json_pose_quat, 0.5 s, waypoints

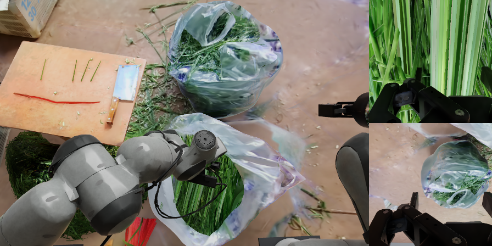R 351 -433 791, 48 2 -88, -2 100 1, 88. L 355 -118 242, 0 0 -100, 29 96 0, 82. Camera 38 -48 1460, 39 -1 -92, -3 -100 -1
{"right": {"position": [0.351, -0.433, 0.791], "rotation": [0.245, -0.009, 0.969, 0.008], "gripper": 0.088}, "left": {"position": [0.355, -0.118, 0.242], "rotation": [0.002, -0.144, -0.990, 0.000], "gripper": 0.082}}

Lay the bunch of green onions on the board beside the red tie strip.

{"left": {"gripper": 0.042}}
